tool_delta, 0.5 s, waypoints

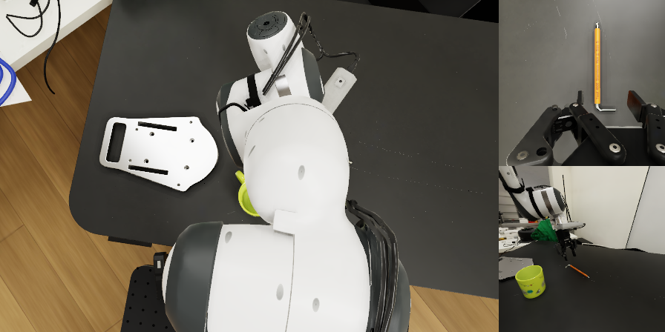R 144 927 246, 34 91 -25, -59 0 -80, 60. Camera 998, 0 99 16, 100 0 0

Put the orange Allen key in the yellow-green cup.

R483498562500501500481
